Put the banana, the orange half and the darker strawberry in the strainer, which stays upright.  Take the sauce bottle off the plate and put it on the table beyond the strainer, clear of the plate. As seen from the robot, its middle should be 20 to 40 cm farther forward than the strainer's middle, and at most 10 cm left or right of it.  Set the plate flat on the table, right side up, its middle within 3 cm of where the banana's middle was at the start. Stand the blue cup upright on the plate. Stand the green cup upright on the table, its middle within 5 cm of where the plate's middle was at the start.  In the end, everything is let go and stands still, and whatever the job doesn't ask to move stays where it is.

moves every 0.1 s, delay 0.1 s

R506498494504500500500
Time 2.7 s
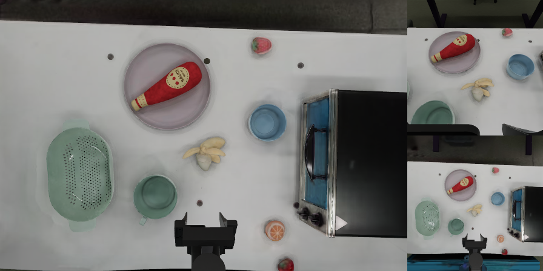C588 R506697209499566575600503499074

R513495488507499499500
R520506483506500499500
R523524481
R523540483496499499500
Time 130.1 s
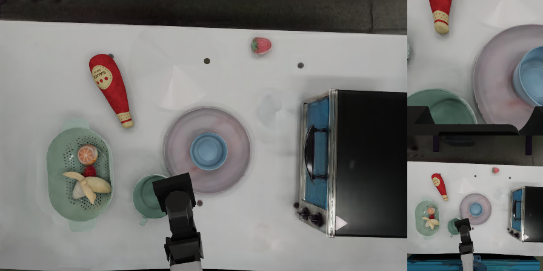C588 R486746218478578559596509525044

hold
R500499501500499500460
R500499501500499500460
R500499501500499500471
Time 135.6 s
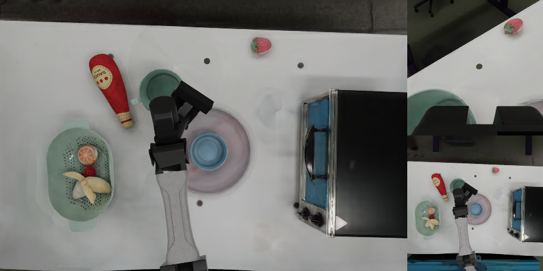C588 R493736280526568569583521448004

R504538501495504500497
R504537501496504500497
R503534501496503501497
R503528501497503501497
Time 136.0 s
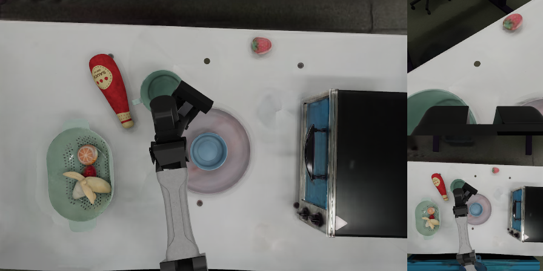C588 R493740279527569567583519447004

R503525501498503501497
R503525501498503501497
R503525501498503501497
R503525501498503501497
R503523501498502500497
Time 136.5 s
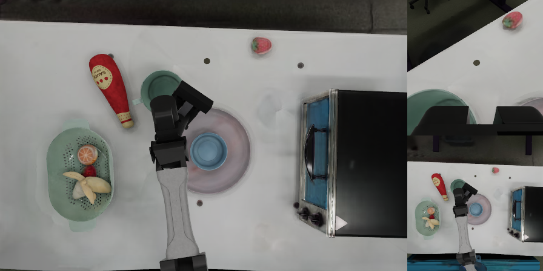C588 R493741280527569567582520447004

R503519500
R503511500
R503503500
R503500500
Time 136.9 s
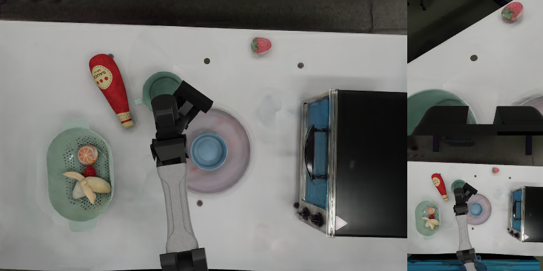C588 R493746280528570566581519445004

R502500499
R501500498
R500500498
R500500498
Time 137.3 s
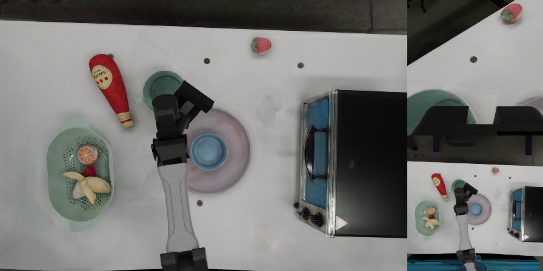C588 R494746280528570566581520445004

R500500498
R500500497
R500500498
R500500498
R500500498
R500500498
R500500498
R500500498
R500500498
R501500498
R500500498499500500540
R500500498499500500540
R500500498499500500534
R500499498499500500512
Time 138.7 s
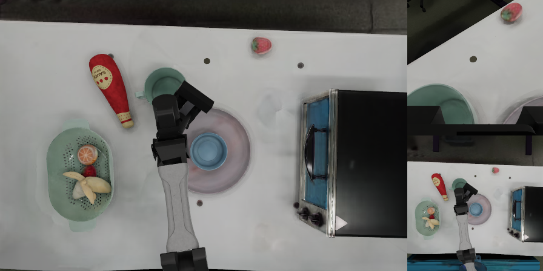C588 R494747280528570565581519445047

R500498500
R500497501
R500497502
R499496503
